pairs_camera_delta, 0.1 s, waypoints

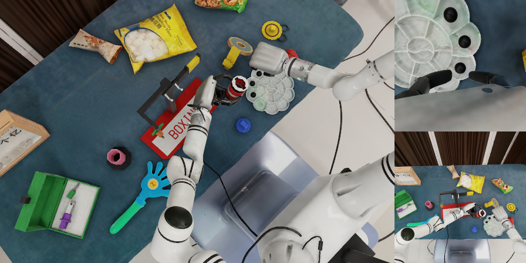R 213 -204 1078, -1 19 98, -90 -43 8, 24, tips 2 101 118, -13 123 146, -18 69 92, -34 75 80, -51 77 69. L 120 -127 976, 96 -16 24, -23 -93 30, 50, tips 0 92 125, 16 136 147, 20 69 88, 37 74 78, 53 77 69. Camera 1052, 1 -19 -98

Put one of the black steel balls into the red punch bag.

R: position x=+0 y=+5 z=+16 rotation rx=-0.1 ry=+0.1 rz=-0.2 grip=-3 thumb thumb_x=+0 thumb_y=+0 thumb_z=+0 index index_x=+0 index_y=+0 index_z=+0 | L: position x=+0 y=+0 z=+0 rotation rx=-0.1 ry=-0.2 rz=+0.2 grip=-50 thumb thumb_x=+0 thumb_y=-1 thumb_z=+1 index index_x=+0 index_y=-1 index_z=+0
